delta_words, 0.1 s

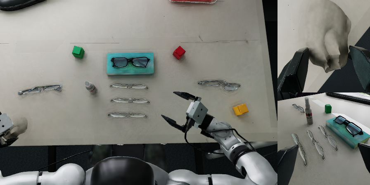R 110 725 96, -85 25 46, 48 1 88, 80. L -424 801 13, 24 95 17, 59 0 -80, 54. Camera 861, 1 98 18, 100 -1 0

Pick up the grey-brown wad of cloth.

R right 0 tipaway 0 open 1 L right 2 up 10 near 1 tipnear 1 cw 1 tipright 1 close 24
